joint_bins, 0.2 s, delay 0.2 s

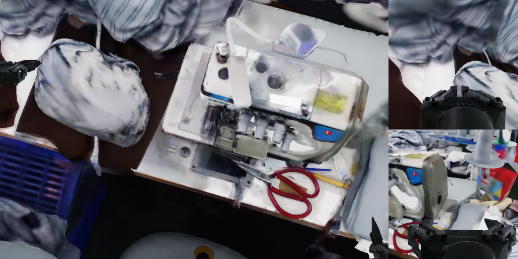R joints -120 73 71 136 20 -31 -38, 309 -327 187, 80 25 -55, 29 -96 0, 102. L joints 97 -24 -36 -72 -73 21 32, 444 545 25, 69 -31 -66, -5 -92 38, 9. Camera 120 33 1145, 24 8 -97, 30 -95 0

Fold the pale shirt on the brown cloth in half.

128 128 128 128 128 128 128 255 128 128 128 128 128 128 128 126
